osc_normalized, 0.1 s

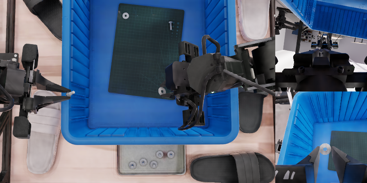R -78 -58 257, -14 67 -73, 98 2 -17, 20. L -88 157 310, -6 -95 -31, 98 -1 -18, 10. Camera -118 -7 861, 6 2 -100, 0 -100 -2

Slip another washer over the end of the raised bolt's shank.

[0.000, 0.000, 0.000, 0.000, 0.000, 0.000, 1.00, -0.016, -0.078, -0.020, 0.000, 0.000, 0.000, 1.00]
